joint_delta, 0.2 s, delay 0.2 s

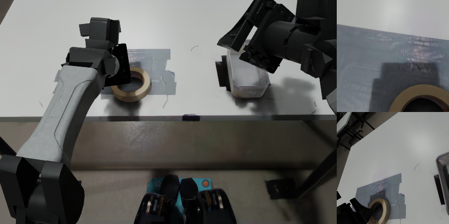R joints 9 109 121 -40 -14 37, 504 -101 217, 81 38 -45, 2 -78 -62, 63. L joints -9 138 138 -47 -13 -13, 592 184 29, 70 11 -71, 16 -99 0, 51. Camera 73 21 611, 58 2 -81, 0 -100 -2

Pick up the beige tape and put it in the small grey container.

R500500500500500500499 L500510482531503511491
